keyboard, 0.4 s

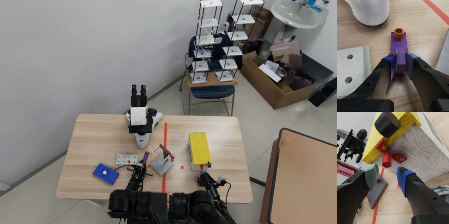R 212 1192 322, -28 18 94, 69 72 6, 25. L -151 1304 428, 25 26 93, 97 0 -26, 10. Camera 1325, 1 85 52, 100 -1 0

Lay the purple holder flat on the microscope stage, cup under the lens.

L> a7 r38 s2 e1 x10
